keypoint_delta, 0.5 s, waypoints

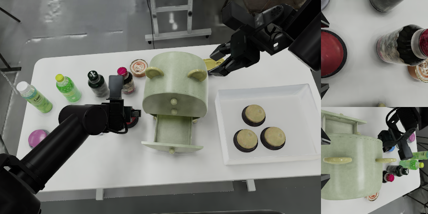R 120 594 412, -64 76 7, 11 0 99, 44. L -182 857 387, 2 90 44, 100 0 -5, 80. Camera 909, -5 90 43, 100 6 0

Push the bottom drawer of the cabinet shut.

R499500500500501496501500505 L493469419495487519525488528
